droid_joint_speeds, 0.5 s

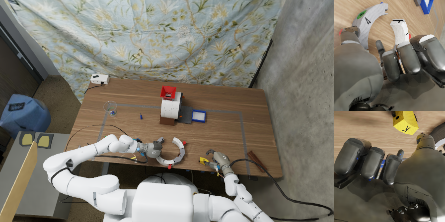R joints -127 -59 23 -141 -11 -19 -11, 342 -235 93, 19 47 -86, -95 32 -3, 39, tips -39 -148 235, -35 -198 235, -9 -152 134, 12 -153 130, 32 -157 124. L joints 6 77 78 -132 99 -31 17, 396 97 81, 69 -6 -72, -12 -99 -4, 39, tips -57 144 228, -55 194 229, -23 155 127, -2 156 126, 18 164 119. Camera -106 5 1329, 54 2 -84, 6 -100 1

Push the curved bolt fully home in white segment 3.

[0.04, -0.29, -0.07, 0.25, -0.34, 0.43, -0.15, 0.55, 0.000, 0.000, 0.000, 0.000, 0.000, 0.000, 0.000, 0.000, 0.000, 0.000, 0.000, 0.000, 0.000, 0.000, 0.000, 0.02, 0.02, -0.01, 0.24, -0.53, 0.06, 0.11, 0.55, 0.000, 0.000, 0.000, 0.000, 0.000, 0.000, 0.000, 0.000, 0.000, 0.000, 0.000, 0.000, 0.000, 0.000, 0.000]
